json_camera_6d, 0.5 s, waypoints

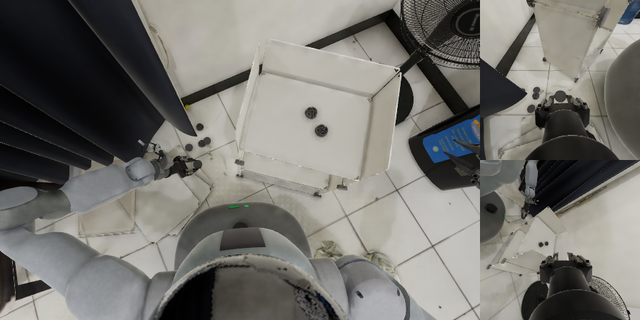R 431 -21 487, -54 -59 61, 6 -75 -66, 30. L -193 20 1094, 52 -8 85, 48 85 -21, 39. Camera 1243, 0 -24 -97
{"right": {"position": [0.431, -0.021, 0.487], "rotation": [-0.842, 0.315, -0.438, 0.064, -0.747, -0.662], "gripper": 0.030}, "left": {"position": [-0.193, 0.020, 1.094], "rotation": [0.711, -0.513, -0.481, 0.476, 0.854, -0.209], "gripper": 0.039}}

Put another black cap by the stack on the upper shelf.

{"right": {"position": [0.431, -0.021, 0.487], "rotation": [-0.842, 0.315, -0.437, 0.065, -0.746, -0.663], "gripper": 0.030}, "left": {"position": [-0.082, 0.041, 0.941], "rotation": [0.741, -0.437, -0.510, 0.379, 0.899, -0.219], "gripper": 0.027}}
